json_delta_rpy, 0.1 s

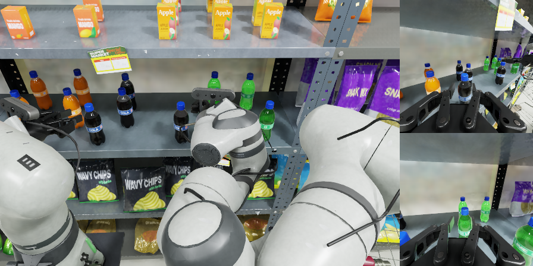R 483 -86 155, 97 -16 -18, -17 -99 0, 49. L 402 365 156, 79 -59 -17, -59 -80 1, 50. Camera -328 13 690, 76 -5 -64, -5 -100 2

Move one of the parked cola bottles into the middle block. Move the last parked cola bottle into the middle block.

{"right": {"position": {"x": -13.3, "y": 7.4, "z": 0.4}, "rotation": {"roll": -0.1, "pitch": 0.2, "yaw": 2.4}}}
